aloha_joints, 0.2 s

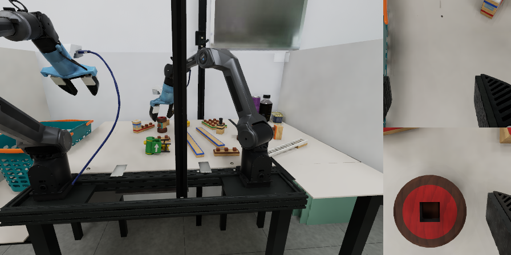R joints 33 122 -102 4 51 -10, 432 15 77, 30 26 -92, 66 -75 0, 79. L joints 3 41 -49 -9 61 12, 218 272 235, 66 -7 -75, -9 -100 1, 59. Camera -494 -54 318, 95 -8 -31, -9 -100 0
[0.057, 0.720, -0.847, -0.161, 1.060, 0.203, 0.62, 0.573, 2.127, -1.787, 0.069, 0.898, -0.167, 0.83]

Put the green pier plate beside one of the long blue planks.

[0.057, 0.720, -0.847, -0.161, 1.060, 0.203, 0.63, 0.576, 2.119, -1.813, 0.059, 0.927, -0.161, 0.84]
